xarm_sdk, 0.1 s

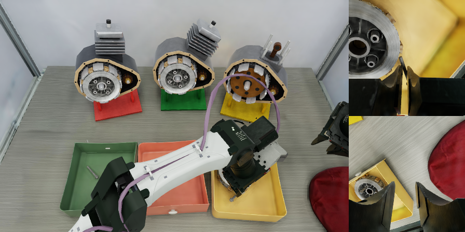R 330 -379 169, 42 -12 -90, -56 -82 -16, 31. L 251 -179 50, -4 -42 -91, -86 -45 24, 7. Camera 4 0 709, 60 1 -80, 2 -100 0
right.set_servo_cartesian([329.6, -379.4, 169.3, -170.2, -24.2, -38.3])
right.set_gripper_position(280)
left.set_servo_cartesian([250.9, -178.9, 49.9, 165.2, -20.0, -57.4])
left.set_gripper_position(61)

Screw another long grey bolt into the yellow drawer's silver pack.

right.set_servo_cartesian([326.6, -358.1, 167.6, -172.2, -29.6, -27.3])
right.set_gripper_position(281)
left.set_servo_cartesian([259.0, -181.3, 89.4, 156.9, -18.5, -41.3])
left.set_gripper_position(0)
